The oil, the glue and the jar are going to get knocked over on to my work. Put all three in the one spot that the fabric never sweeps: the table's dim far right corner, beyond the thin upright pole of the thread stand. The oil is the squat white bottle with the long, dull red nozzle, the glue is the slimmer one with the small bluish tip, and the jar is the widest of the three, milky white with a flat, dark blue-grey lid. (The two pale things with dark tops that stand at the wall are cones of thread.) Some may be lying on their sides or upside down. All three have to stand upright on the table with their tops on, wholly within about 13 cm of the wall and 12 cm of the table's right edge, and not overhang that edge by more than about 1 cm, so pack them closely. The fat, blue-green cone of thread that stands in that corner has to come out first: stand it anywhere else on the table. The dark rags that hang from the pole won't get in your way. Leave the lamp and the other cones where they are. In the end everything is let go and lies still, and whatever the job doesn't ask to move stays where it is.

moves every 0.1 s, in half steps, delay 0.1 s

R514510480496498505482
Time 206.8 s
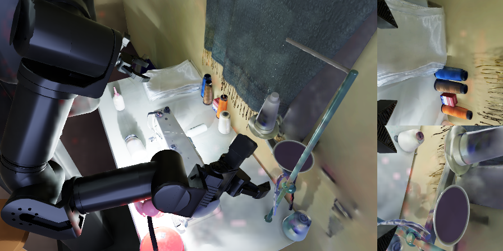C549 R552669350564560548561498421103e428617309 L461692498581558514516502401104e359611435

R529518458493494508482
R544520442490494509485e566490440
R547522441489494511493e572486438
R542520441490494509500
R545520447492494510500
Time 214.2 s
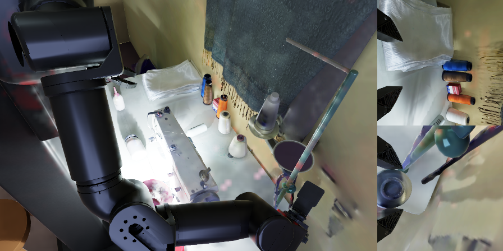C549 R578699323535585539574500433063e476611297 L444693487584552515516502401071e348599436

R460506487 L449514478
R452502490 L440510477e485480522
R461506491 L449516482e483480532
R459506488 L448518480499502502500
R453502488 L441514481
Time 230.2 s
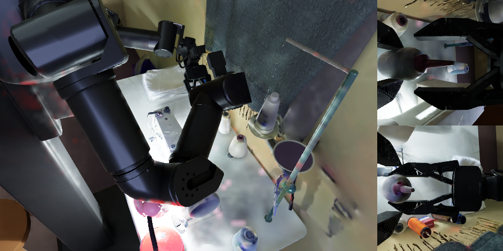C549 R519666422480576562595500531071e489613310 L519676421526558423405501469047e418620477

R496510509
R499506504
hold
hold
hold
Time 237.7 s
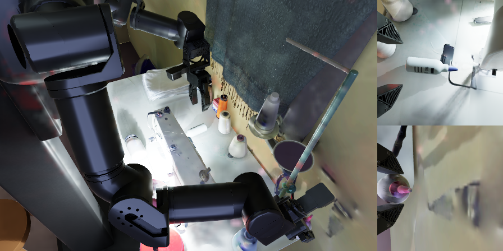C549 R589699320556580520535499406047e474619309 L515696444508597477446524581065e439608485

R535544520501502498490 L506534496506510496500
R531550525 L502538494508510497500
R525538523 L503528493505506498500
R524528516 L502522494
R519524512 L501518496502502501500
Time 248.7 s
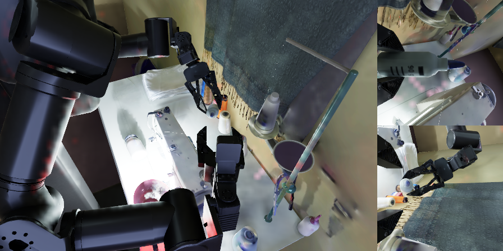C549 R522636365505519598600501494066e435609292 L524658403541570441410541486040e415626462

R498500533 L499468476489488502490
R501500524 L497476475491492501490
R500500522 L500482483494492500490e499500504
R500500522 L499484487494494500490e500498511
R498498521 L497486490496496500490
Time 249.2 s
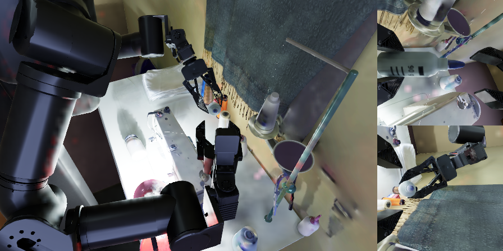C549 R522636371504518598600501496066e436610294 L524652399546566440411538474040e413627459

R500498517501498498500 L501486492496494500490
R500500517 L500488489496494500490
R502500518 L501486487496496500490e504498506
R500500515 L501488487496496500490e506496513
R500500511 L502492494
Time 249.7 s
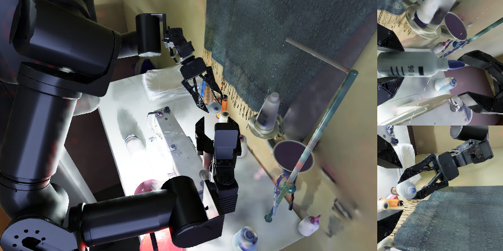C549 R521636375503518598600500497066e437611295 L524650397548564440412536469040e413627460

R500500506 L501496498
R500498504
R501498503
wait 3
R505508526504498501500
R507516543505496504500
R506514539505496504500
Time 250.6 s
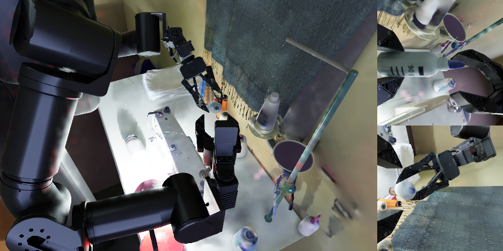C549 R522637379502517599600501498066e438612296 L524649396548564440412536468040e414627461

R503508531
R502506529
R501504526
R500502522
R499500519
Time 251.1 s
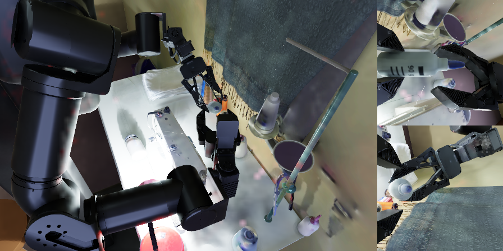C549 R522639386501516599600502499066e441615299 L524649396548564440412536468040e414627461

R500500517
R500500515
R500502515
R500502515
R501500509e509498495
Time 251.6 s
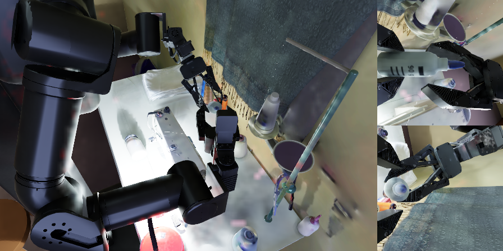C549 R522640390501516599600502499066e441616300 L524649396548564440412536468040e414627461

Re507496492
hold
hold
hold
R498502499500500500460
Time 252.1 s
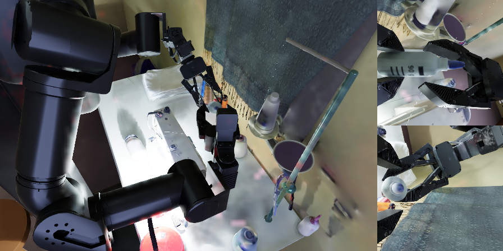C549 R523640391501515599600502499066e442616300 L524649396548564440412536468040e414627461

R498500499500500500460
R498502499500500500460
R500500500500500500460
R498500499500498500463
R498500499500498500463
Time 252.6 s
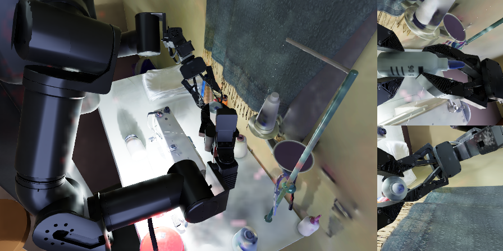C549 R523640391501515599600502499038e442616300 L524649396548564440412536468040e414627461

R497500501500498500463
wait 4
L500500500500500500540
L500500500500500500540
L500500500500500500540
R507500498 L500500500500500500535
R507500498 L500500500500500500520
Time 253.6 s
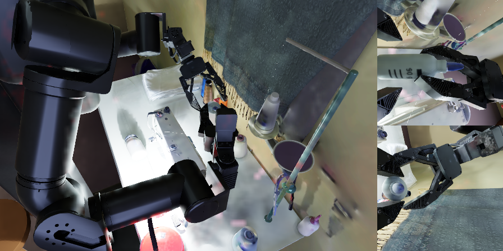C549 R522640391499515599600502500038e442616300 L524649396548564440412536468078e414627461

R505498498 L500500500500500500511
hold
hold
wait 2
L487476512
L472452523
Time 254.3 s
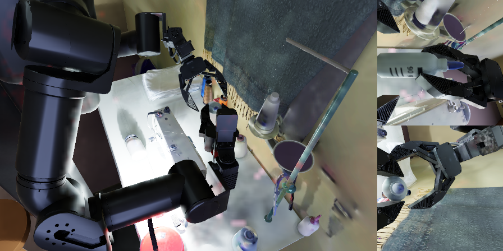C549 R522640391500515599600502500038e442616300 L523648396548563439412536468094e413626461

L477466519
R510512480495504502490 L477468519
R522522461490506503490 L470456522
R525528452488506504490 L469440529
R517520468492504503490 L477462519e497492525
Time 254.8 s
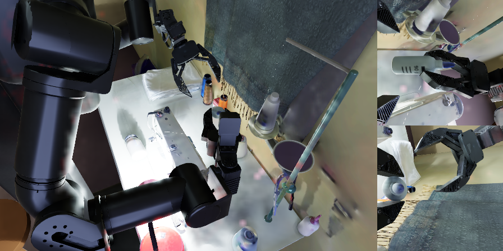C549 R524641387502518598600503497038e443615298 L518638401548563439412536468094e411626464

R519524462490504503490 L468482522502498501500e479492526
R524532449486506503490 L448492529505498504500
R530536439483508504490 L432492531504498506500
R518524460490504505490 L455498521
R521524459490504505490 L457518517502498505500
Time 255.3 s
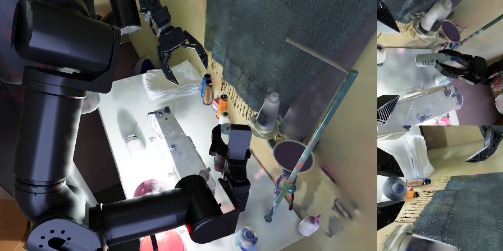C549 R531648376507528596600505492038e445613295 L508630407548565441412536468094e405624470

R526530450485506505490 L445534519506498507500
R533534438483508504490 L434542519505498509500
R522522461490506503490 L454530512503498508500
R522524459490506503490 L455536510503498508500
R528528451486506503490 L450542513506498507500
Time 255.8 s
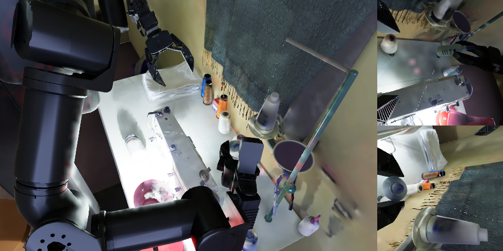C549 R537655364510539591599507486038e448611291 L496636412547569445412534467094e392620474

R535534438483508504490 L439554513506498511500e428478498
R522520461490504503490 L458538509503498508500e450486491
R524522460490506503490 L457538505502498507500
R530528452485508505490 L450546508505496509500
R537532439483508504490 L438556510506496511500
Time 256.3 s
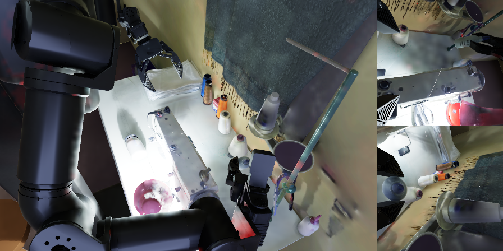C549 R542661354513548587598508481038e451609289 L488644414546572448411532467094e381617474

R524518462489504502490 L455538504503498508500
R525520463489506502490 L457540505503498508500
R533528453486508503490 L455546506504498506500
R540534443483510504490 L441558507505498510500e447468492
R526522465490506503490 L455544506503498510500e464480488
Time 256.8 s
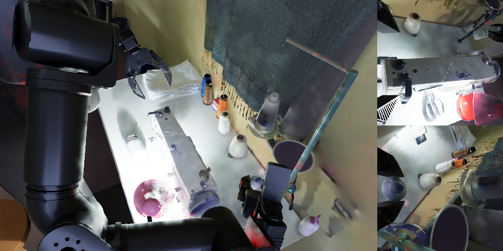C549 R551668340518560578596508472038e457607287 L476655417543577454411530466094e369610475

R528522468490506503490 L457544505503496508500
R538530459485508505490 L455550504506496507500
R547534452483508504490 L440562505506498511500
R531520471489504502490 L457542500503500510500
R537522478489506502490 L458542498503498508500
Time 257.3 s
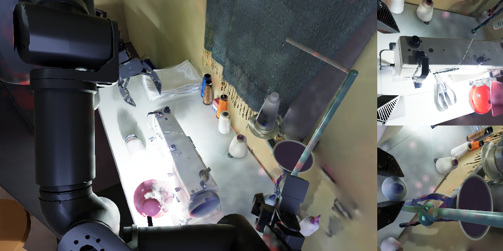C549 R559674331520569570594507466038e463605286 L468665418541581458411527464094e362604474

R549530474486510503490 L455550500504496506500
R559534470484510502490 L441562496505498510500
R539520483491506501490 L456542498503500508500
R543522495491506501490 L461542495502500505500e480488486
R554534500489508502490 L457554494504498506500e479490481
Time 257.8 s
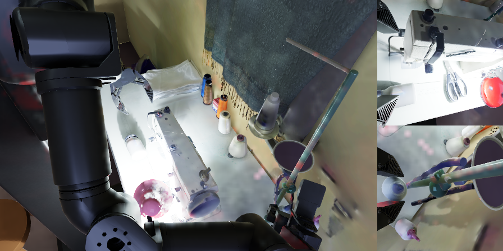C549 R570681324524576560591505458038e473605289 L458676418539584462410525464094e357600473

R565536504486510503490 L449566493505496509500
R543520504491506501490 L463542490502498507500
R538524517494504500490 L469534490500498506500
R543542521491506501490 L472538489
R550548532491508501490 L465548486502498505500
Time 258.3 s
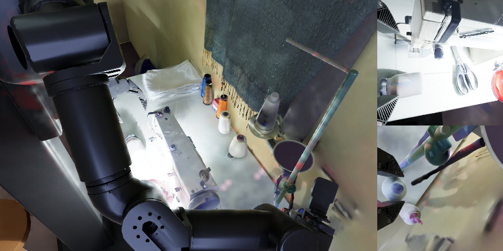C549 R582690324527582550588501452038e484606295 L451687418537586465410524463094e354599470

R534526524496504500490 L474532490
R514532531 L478538485
R505546536 L478552485502498505500
R498552544 L476558484502498505500
R499536534 L486542486
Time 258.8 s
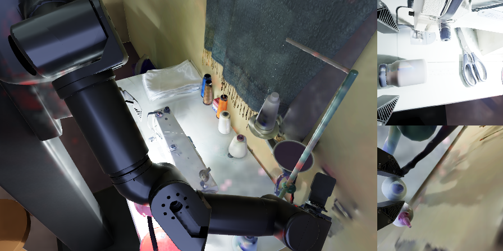C549 R587700331528584547586500450038e492608305 L446698415535588468410522462094e354601467

R503530525 L494534489
R505528519 L501530487501500503500
R503524519 L504526489
R505518515 L504520491
R502514511 L502518494
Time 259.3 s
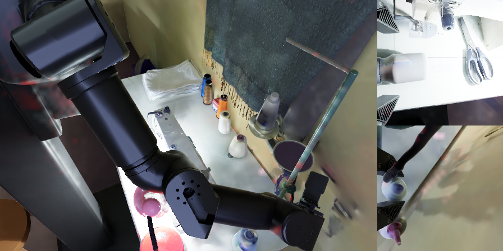C549 R588707336528584547586500450038e496609312 L445705413534589469410522462094e356604463

R501508509 L502510494
R502508507 L500510494
R502510507 L500512494
R502512507 L500514494
R502512507 L500514494
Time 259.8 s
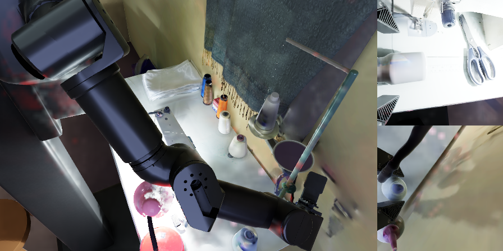C549 R589709337528584547586500450038e499608316 L446708412534589469410522462094e357606462

R500508504 L500510496
R500504504 L500506496
R497504503 L497502497
R497504503 L497502497
R497504501 L497502497
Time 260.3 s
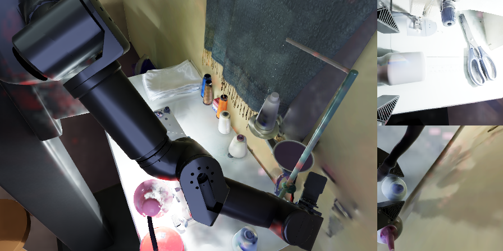C549 R589710338528584547586500449038e502606318 L447709411535589469410522462094e358607461

R497504501 L497502497
R496504500 L496502499
R496504500e493506497
R496504500
R496504499
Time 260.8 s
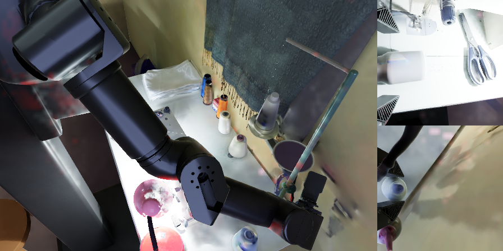C549 R589710338528584547587499450038e502606318 L446709411534589469410521462094e358607461

R496504499
R498502499
hold
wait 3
R498502499499502502514
R498502499499502502508
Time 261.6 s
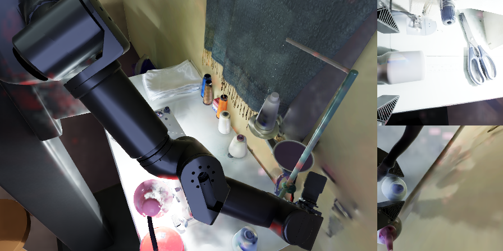C549 R589710338528584547586500450038e502606319 L446709411534589469410521462094e358607461

R496502500500500500507
R502496501
hold
hold
R495478490 L504518491499496502500
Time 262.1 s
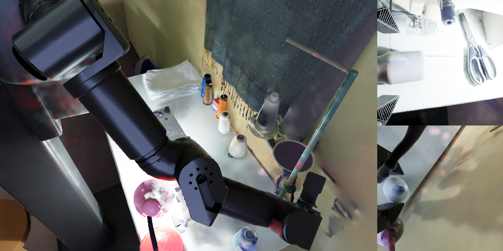C549 R589711338528584547586500449045e501607317 L446709411534589469410521462094e358607461

R490458477 L505534483499492502500
R487448461 L512538479500492500500
R491450458 L513534484500494500500
R497456464 L514526486
R499470476 L513516490
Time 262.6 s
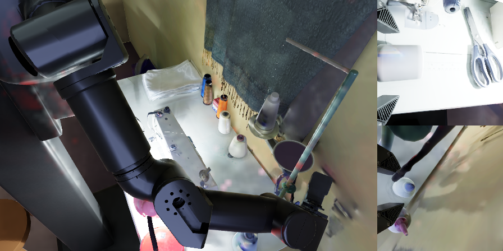C549 R587702333527584547586501449045e492609307 L447717408535589471412520458094e360610456

R502476479 L512516492
R504478480 L512516492
R505478481 L512516492498498499500
R506482485 L512512492
R505484487 L510510495
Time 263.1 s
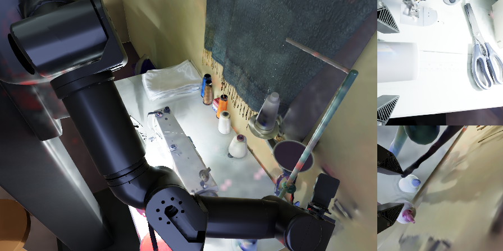C549 R587695328527584547586500450045e490608302 L448722406535589470412520457094e363613454

R505486487 L510508495
R504486489 L509508495
R504486489 L509508495
R504486489 L509508495
R503492493 L509502495
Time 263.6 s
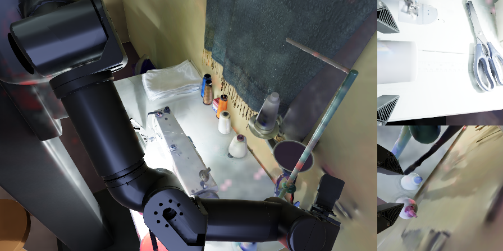C549 R587692325527584547586500450045e490607301 L449724406535589470412520457094e364614453

R503496497 L506500496
R503498499 L505498498
R503496499 L504498500
R503496499 L505498498
R503498499 L505498498
L503498499
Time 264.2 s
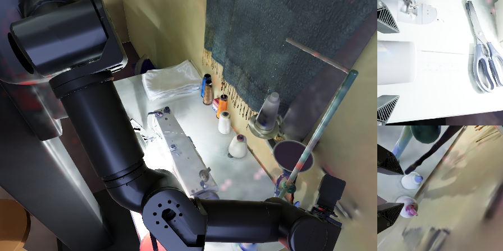C549 R587692325527584547586500449045e489606300 L450725405535589470412520457094e365615452

hold
hold
L500500500500500500460
L500500500500500500460
L500500500500500500460
